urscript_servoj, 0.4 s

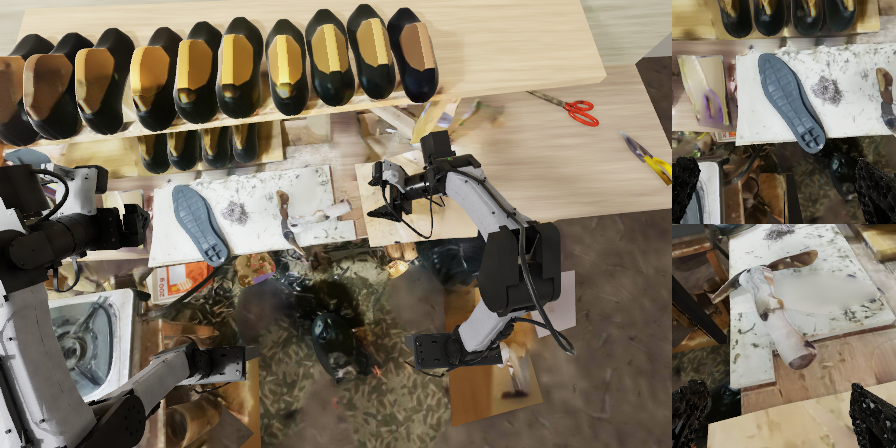R joints 7 111 76 -44 -54 -66, 365 -127 108, 2 81 -58, 98 -13 -14, 85. L joints 13 76 99 -84 7 11, 273 353 316, 49 0 -87, -1 -100 -1, 94. Camera 67 -20 878, 30 -2 -96, -6 -100 0
servoj([0.1178, 1.9319, 1.3323, -0.7733, -0.9456, -1.1554]) # right
rq_move(24) # right
servoj([0.2204, 1.3243, 1.7339, -1.4692, 0.1137, 0.1972]) # left
rq_move(0) # left

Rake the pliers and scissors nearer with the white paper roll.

servoj([0.1974, 2.2200, 1.6227, -1.0204, -1.1040, -1.5497]) # right
rq_move(26) # right
